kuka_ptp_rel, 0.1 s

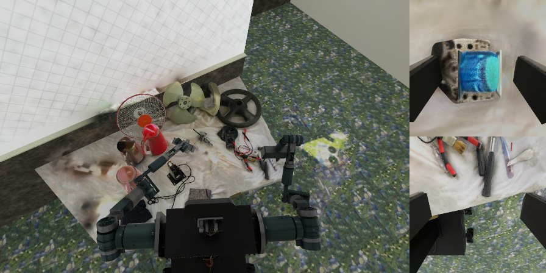R joints -69 74 101 -112 16 133 -3, 435 -415 244, 3 1 -100, -2 -100 -1, 80. L joints -130 -100 145 -42 -22 57 -18, 647 121 39, 29 -16 -94, -47 -88 0, 65. Camera -84 17 1506, 49 -2 -87, -5 -100 -1

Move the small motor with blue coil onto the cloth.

L: PTP_REL {A1 0.00, A2 -0.15, A3 0.07, A4 0.12, A5 0.33, A6 0.15, A7 -0.72}
